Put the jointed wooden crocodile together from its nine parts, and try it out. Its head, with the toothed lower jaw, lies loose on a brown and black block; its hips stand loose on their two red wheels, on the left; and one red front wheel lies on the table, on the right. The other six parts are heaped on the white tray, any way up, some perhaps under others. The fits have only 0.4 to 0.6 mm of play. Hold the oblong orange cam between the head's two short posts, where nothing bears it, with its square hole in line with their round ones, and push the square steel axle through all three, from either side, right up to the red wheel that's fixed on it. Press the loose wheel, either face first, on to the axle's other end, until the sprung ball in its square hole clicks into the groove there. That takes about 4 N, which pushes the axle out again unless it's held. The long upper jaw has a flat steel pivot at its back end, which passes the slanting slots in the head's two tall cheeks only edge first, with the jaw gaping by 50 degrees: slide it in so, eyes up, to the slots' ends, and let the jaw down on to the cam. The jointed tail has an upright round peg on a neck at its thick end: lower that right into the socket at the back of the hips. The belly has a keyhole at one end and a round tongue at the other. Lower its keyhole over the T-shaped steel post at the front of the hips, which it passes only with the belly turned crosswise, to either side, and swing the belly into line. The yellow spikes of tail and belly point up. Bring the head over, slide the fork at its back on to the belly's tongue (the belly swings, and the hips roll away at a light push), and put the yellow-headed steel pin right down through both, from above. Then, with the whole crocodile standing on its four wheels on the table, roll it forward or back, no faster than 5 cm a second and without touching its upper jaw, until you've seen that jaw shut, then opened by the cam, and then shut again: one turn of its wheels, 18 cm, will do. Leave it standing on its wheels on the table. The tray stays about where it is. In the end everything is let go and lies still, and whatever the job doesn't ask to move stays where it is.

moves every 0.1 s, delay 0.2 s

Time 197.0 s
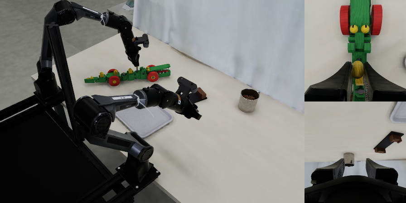C542 R538697456553571547434500575044 L483717557520598508514505401015

L499514500
L500515500
L500514500
L500514500
L500514500
L500514500
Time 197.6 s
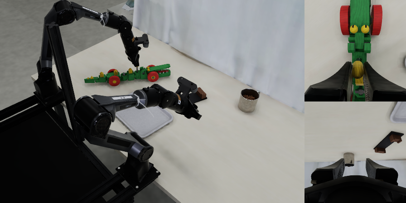C542 R538697456553571547434500575044 L483717557521598508514505401015

L500514500
L500514500
L500514500
L500514499
L500514499
L500514500
L500514500
L500514500
L500514500
L499512500
L499509499
L499508498
L499507498
L499507497
L499507497
L499507497
L499508497
L499507497
L499506498
